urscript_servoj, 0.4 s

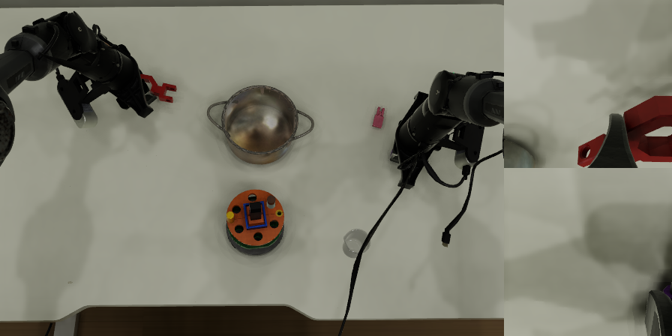R joints 6 131 -72 13 32 99, 383 -245 13, 3 12 -99, -97 24 0, 12. L joints -5 133 -90 -26 38 -111, 476 199 57, 20 -32 -93, 83 56 -1, 46. Camera 6 -3 885, 37 1 -93, 3 -100 0
servoj([0.1030, 2.2895, -1.2602, 0.2309, 0.5663, 1.7220]) # right
rq_move(225) # right
servoj([-0.0818, 2.3238, -1.5790, -0.4545, 0.6701, -1.9388]) # left
rq_move(139) # left

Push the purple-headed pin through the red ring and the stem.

servoj([0.1037, 2.2029, -1.2623, 0.2039, 0.6540, 1.7529]) # right
rq_move(244) # right
rq_move(153) # left
